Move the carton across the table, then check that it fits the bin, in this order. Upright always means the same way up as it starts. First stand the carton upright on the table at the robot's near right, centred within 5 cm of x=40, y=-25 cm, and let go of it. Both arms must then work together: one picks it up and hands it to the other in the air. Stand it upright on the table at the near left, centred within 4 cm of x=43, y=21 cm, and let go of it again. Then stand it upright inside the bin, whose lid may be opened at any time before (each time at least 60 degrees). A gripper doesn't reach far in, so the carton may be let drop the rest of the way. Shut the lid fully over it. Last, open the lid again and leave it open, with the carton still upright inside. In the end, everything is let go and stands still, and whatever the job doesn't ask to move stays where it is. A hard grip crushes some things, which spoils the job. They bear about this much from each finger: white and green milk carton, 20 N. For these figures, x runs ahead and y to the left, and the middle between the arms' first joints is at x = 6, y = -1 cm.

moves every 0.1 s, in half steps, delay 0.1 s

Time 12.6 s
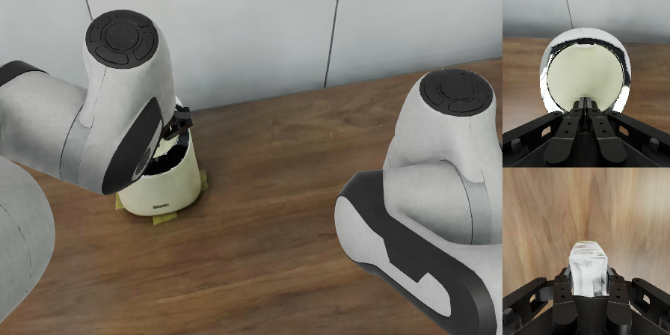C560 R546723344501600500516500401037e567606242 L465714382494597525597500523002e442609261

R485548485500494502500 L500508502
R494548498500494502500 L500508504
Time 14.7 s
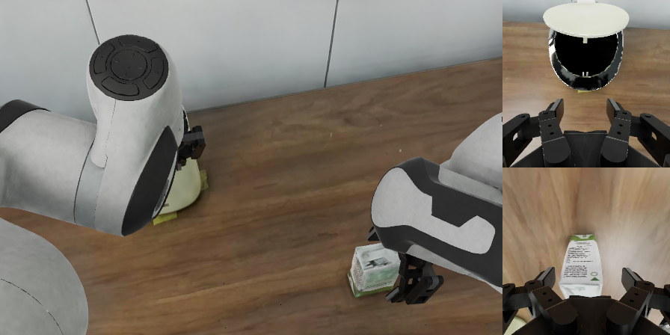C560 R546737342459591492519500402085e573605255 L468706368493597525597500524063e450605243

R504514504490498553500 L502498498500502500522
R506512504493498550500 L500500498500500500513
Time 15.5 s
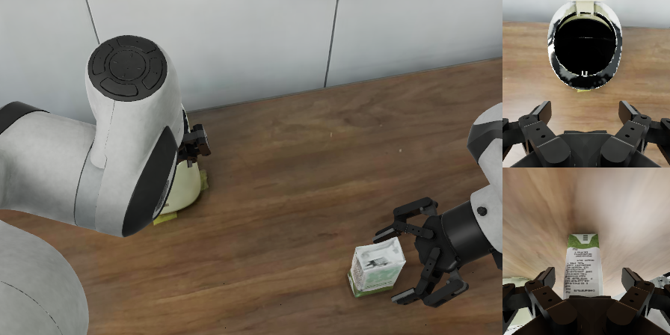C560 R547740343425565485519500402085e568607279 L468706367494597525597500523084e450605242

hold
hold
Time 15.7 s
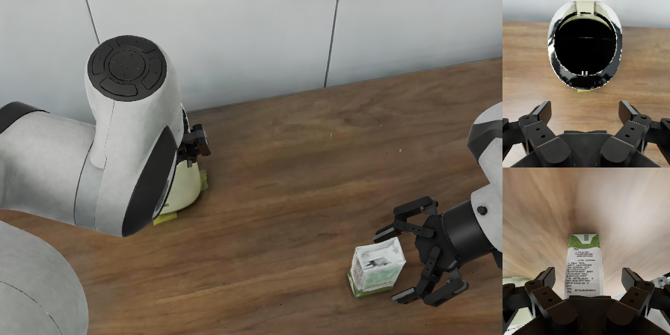C560 R547740343425565485519500402085e568607279 L468706367494597525597500523084e450605242

hold
hold
hold
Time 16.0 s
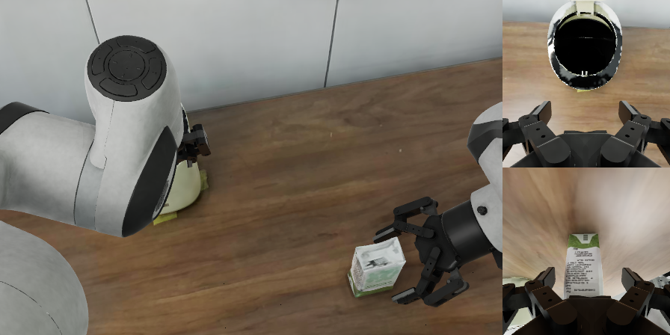C560 R547740343425565485519500402085e568607279 L469706367494597525597500523084e450605242

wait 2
R500498506500500500460 L503498492500510500500
R497498512500500500460 L505498486502522500500
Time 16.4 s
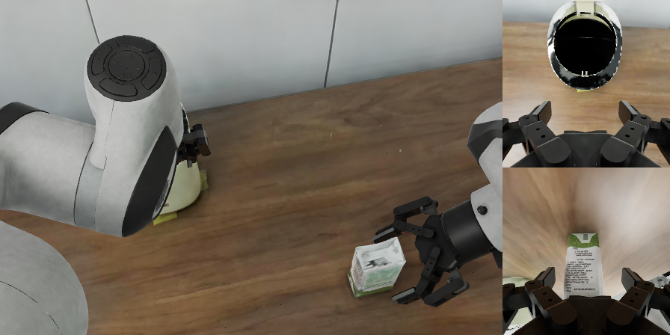C560 R547740343425565485519500402081e568607279 L469706367495597525598500520084e450605242

R497498510500500500460 L510494469504540498500
R498504506500500502464 L515494459504554496500
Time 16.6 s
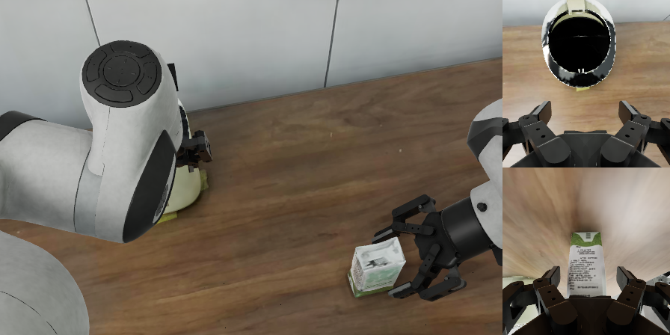C560 R546739344425565485520500402063e568607279 L470706365498596527600500506084e451605238

R500504502500500502473 L517492451504560494500
R500504502500500500481 L517492453504562496500
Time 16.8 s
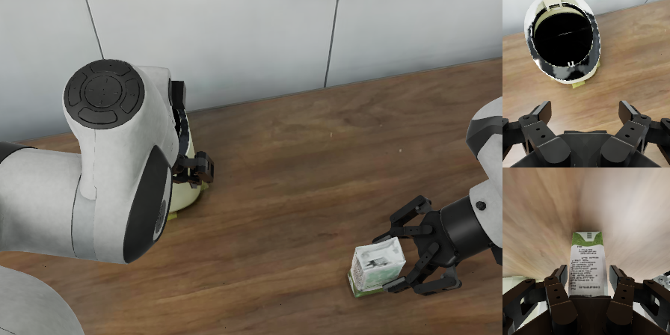C560 R546739344425564485520500402045e568607280 L472705360506596528599499483084e451605233

R498478502500500500490 L517492455504562496500
R496456500 L517492455502562496500
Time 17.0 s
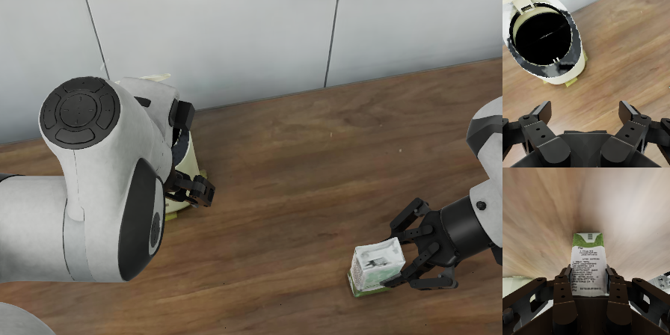C560 R546739344425564485519499402035e569607278 L474704355513595528592499461084e449605228

R476436496 L515492453502562496500
R459436491 L515492453504562496500
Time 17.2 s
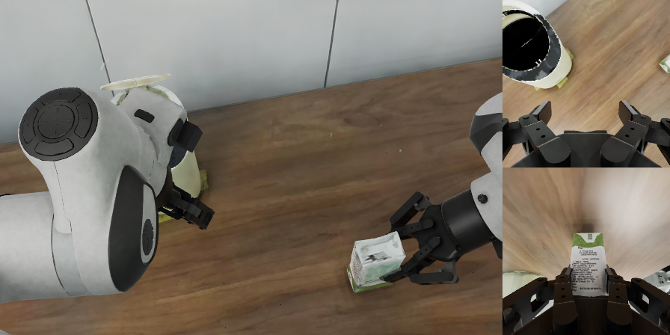C560 R545731345424564485519500402035e571606272 L475703350520595524580498440084e447605224

R417460484 L517492453504562494500
R389480484 L517492453502562494500
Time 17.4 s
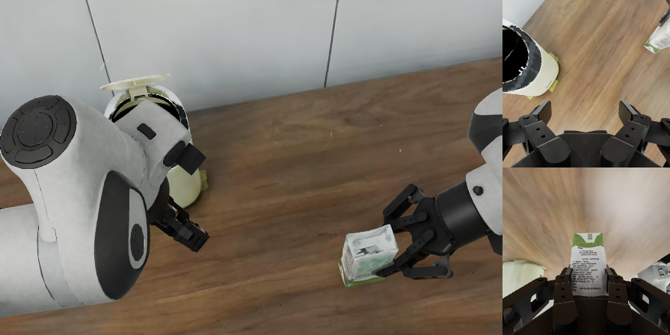C560 R534725343425564484520500402035e574605264 L478702344528594519560499420084e444606221

R367494483 L517496457502562496500
R367492485 L517498459504562496500
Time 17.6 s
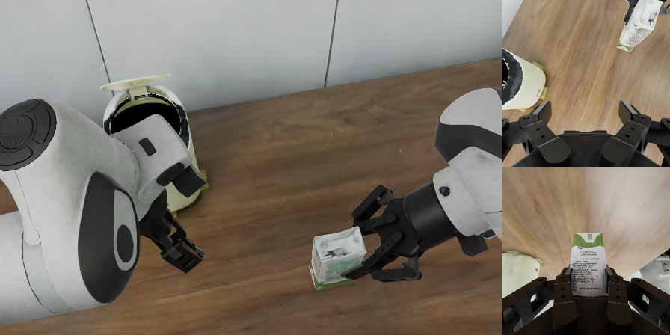C560 R520725341425564484520499402035e573605261 L480702340533593513539499408084e442606220

R373488485 L518508467502548496500
R373490485 L516518475502534498500
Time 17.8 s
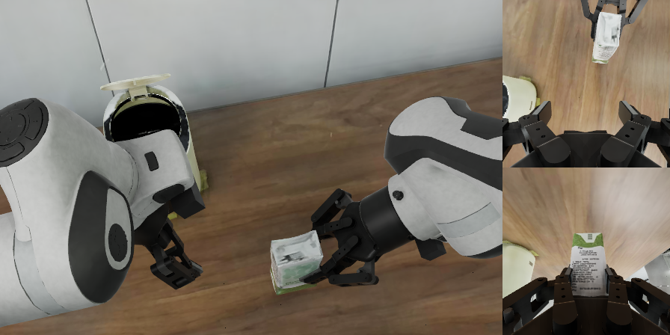C560 R510724339425564484520499402035e572605261 L481702337536593509526499404084e441606220

R389494488 L519534489502516500500
R404496491 L522546498
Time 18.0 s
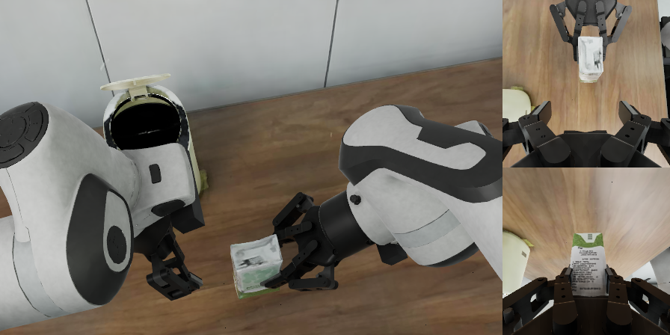C560 R498723337425564484520500402035e571605261 L483705335537593507519500402084e440606221

R440498498 L520548505
R462498497 L518544505
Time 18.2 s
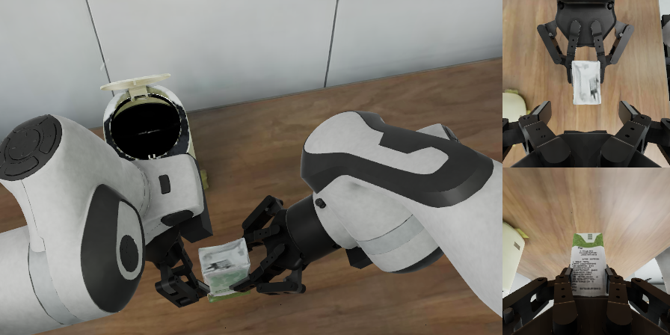C560 R490722337425564484520500402035e569605262 L485710335537593507519500402084e441605224

R486500501 L512526505
R496500502 L508518503
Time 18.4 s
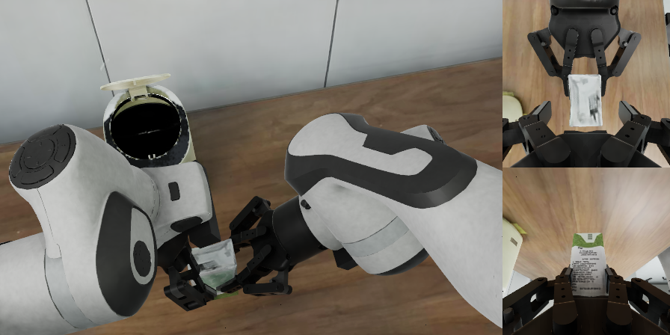C560 R489722336425564485520500402035e568605262 L486714336537593507520500402084e441605226

L504506502
L502502502
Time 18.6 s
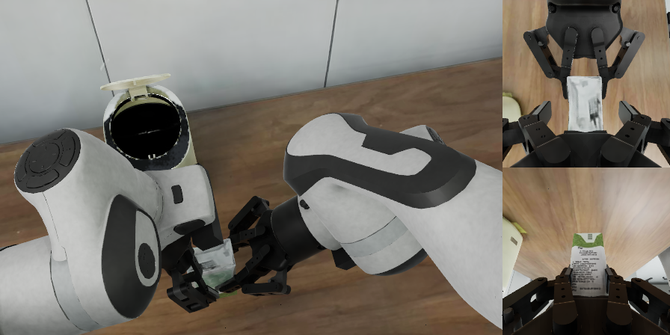C560 R489722336425564485520500402035e568605262 L486714336537593508520500402084e441605227

hold
hold
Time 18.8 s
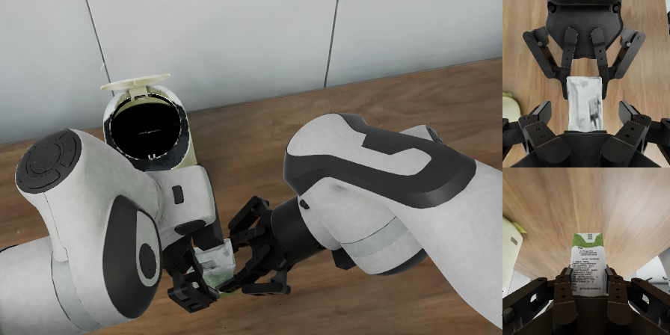C560 R489722337425564485520500402035e568605262 L486714336537593508520500402084e441605227

hold
L504500500500500500460
L508502501500500500460
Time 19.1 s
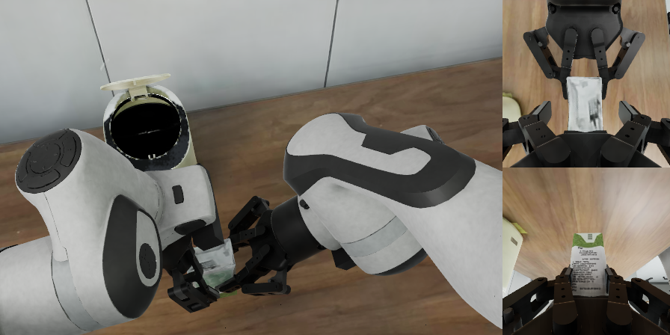C560 R489722337425564485519499402035e568605262 L487714336537593508519500402081e441605227

L508502501500500500460
L504502502498500500464
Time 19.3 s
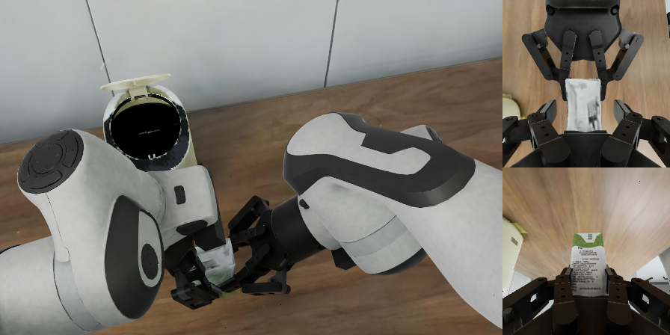C560 R489722337425564485519500402035e568605262 L487715336537593508519500402059e441605227

L500500502498500500472
L500500502500500500481
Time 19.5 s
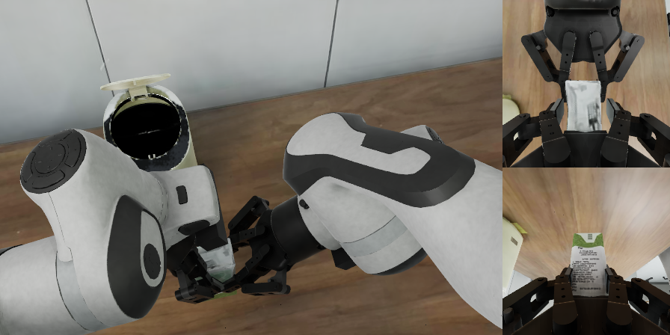C560 R489722337425564485519500402035e568605262 L488715336537593507519500402045e441605228

L498500500500500502490
hold
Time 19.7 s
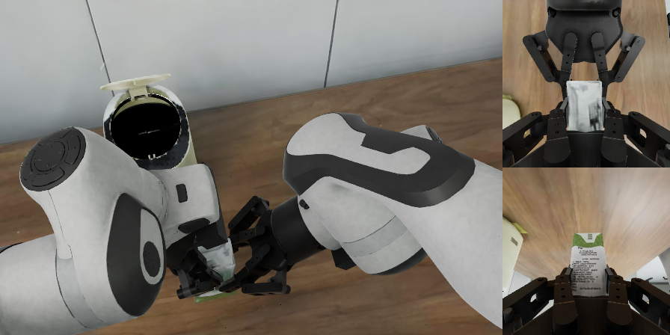C560 R489722337425564485519500402035e568605263 L488715336537593507519500402035e441605228

hold
hold
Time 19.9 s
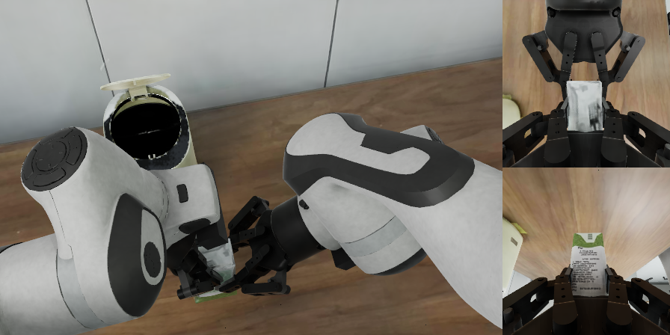C560 R489722337425564485520500402035e568605263 L488715336537593507519500402036e442605228

hold
R500500500500500500540 L500498500
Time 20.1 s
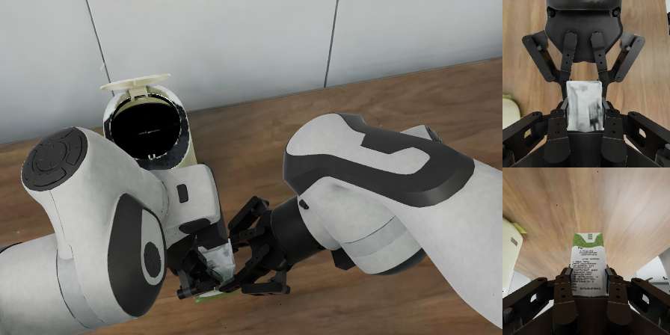C560 R489722337425564485520500402035e568605263 L487715336537593507519500402036e442605228

R500500500500500500540
R514494503500500500540
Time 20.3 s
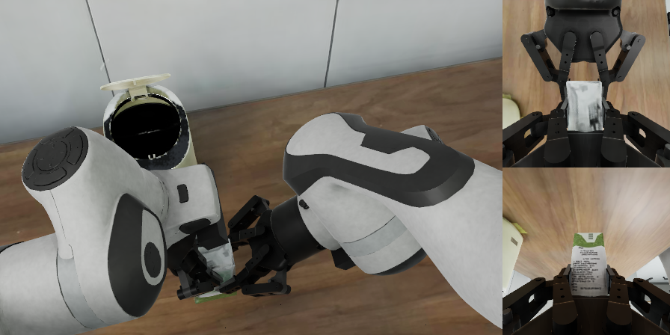C560 R489722337425564485519500402047e568605263 L487715336536593507519500402036e442605228

R530490504500500500538
R566478509500500500530 L482500497500496500500
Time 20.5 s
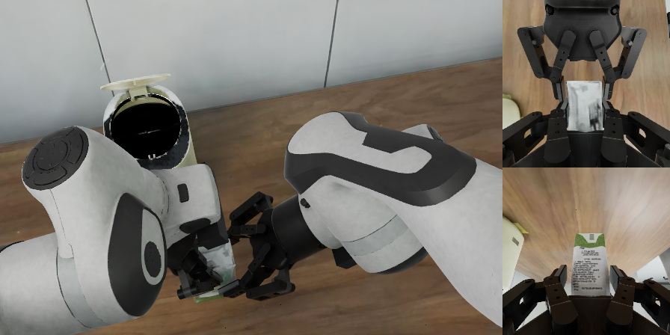C560 R491721338425564485519500402064e569605261 L487715336536593507519500402036e442605228

R590470510500500500521 L464502496500492500500
R614458510500500500513 L421506486500482500500
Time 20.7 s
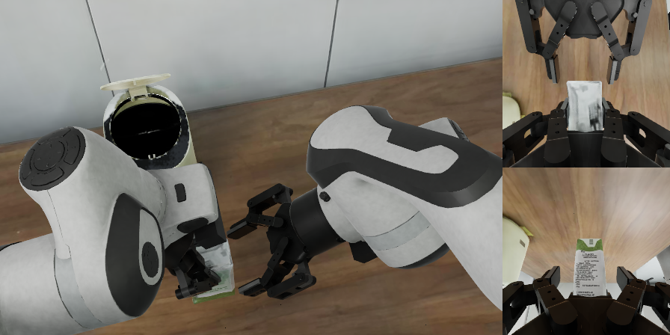C560 R500718339424564486519501402080e573605258 L484715336536593508522500403036e441605226

R622454508 L395510483500476498500
R616456506 L373512477502474500500
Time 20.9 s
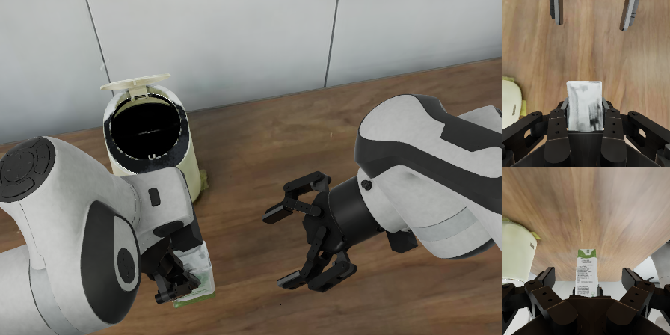C560 R512713341424564486518501402085e577606252 L473716334536593511532499405036e440606222

R602462507 L375512477502474500500
R566476505 L375510479502472500500
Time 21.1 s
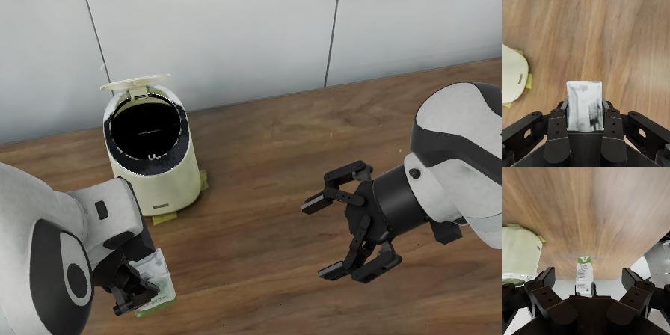C560 R523709342424563486518501402085e579607248 L460717332534593515541500409036e440607216

R542484501 L375510481500472500500
R514496497 L381516482500474500500
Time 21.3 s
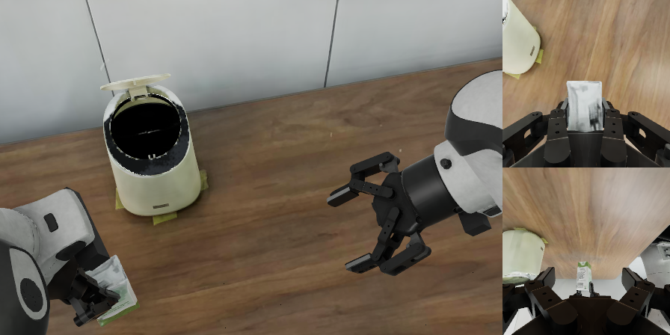C560 R528707342424564486519501402085e579607247 L446718330532593519551500414036e441607213

R506500498 L391520482500474500500
L429538489502474500500
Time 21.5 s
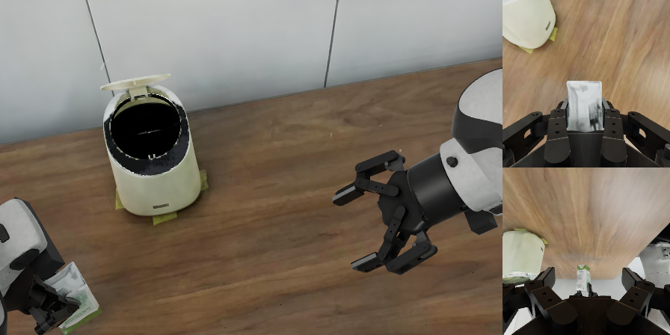C560 R528707342424564486519501402085e579607247 L435720328530593522560499420036e441608212

L460554493502472502500
L494560502500478500500
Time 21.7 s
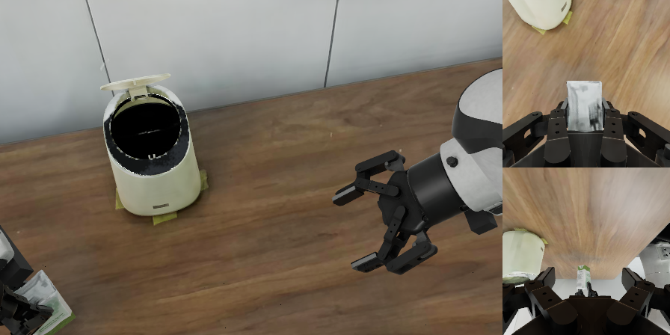C560 R528707342424564486519501402085e579607247 L430725327528593525568500426036e441607214

L500554504500484500500
L504530506502494498500
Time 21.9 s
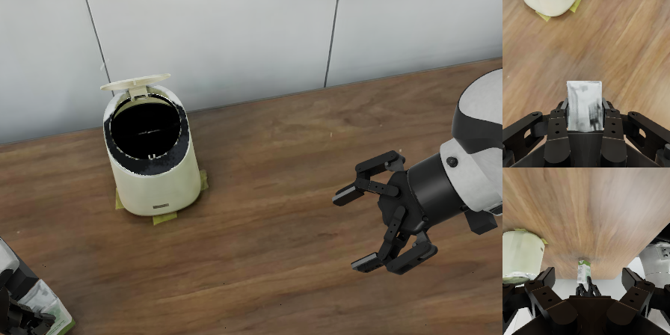C560 R528707342424564486519500402085e579607247 L430730327526593526572499431036e440606219

L500518504
L500504502
